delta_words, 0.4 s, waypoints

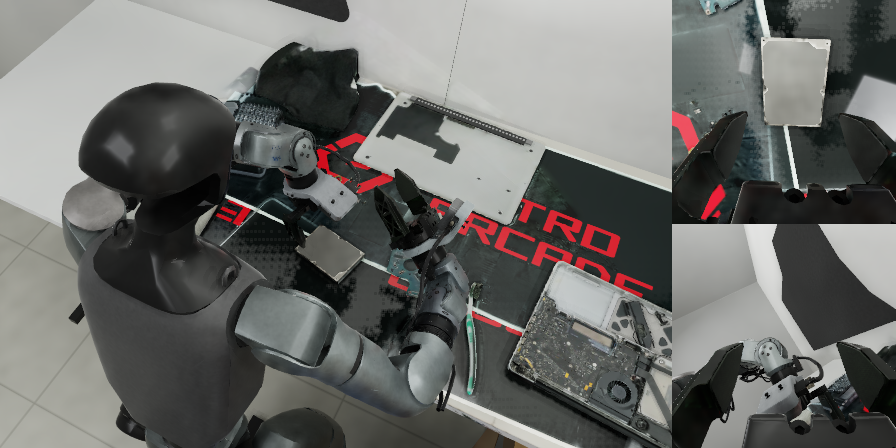R 79 659 525, -50 -58 65, 40 51 76, 81. L -26 802 548, 21 96 -19, -65 -1 -76, 79. Camera 864, 0 82 57, 100 0 0

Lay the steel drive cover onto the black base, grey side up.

done
